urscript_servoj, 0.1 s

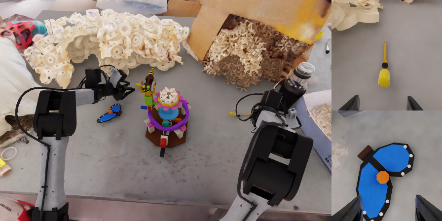R joints -20 114 75 -21 24 50, 421 -456 64, 30 -55 -78, -94 -29 -16, 54. L joints 5 146 101 10 48 27, 618 160 40, 61 -69 -38, -75 -66 -1, 46. Camera -48 -95 761, 60 7 -80, 12 -99 0
servoj([-0.3448, 1.9886, 1.3128, -0.3588, 0.4236, 0.8648]) # right
rq_move(116) # right
servoj([0.0877, 2.5407, 1.7691, 0.1755, 0.8415, 0.4758]) # left
rq_move(134) # left

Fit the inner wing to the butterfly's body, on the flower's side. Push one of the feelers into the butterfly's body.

servoj([-0.3478, 1.9903, 1.3160, -0.3521, 0.4066, 0.8721]) # right
rq_move(115) # right
rq_move(133) # left
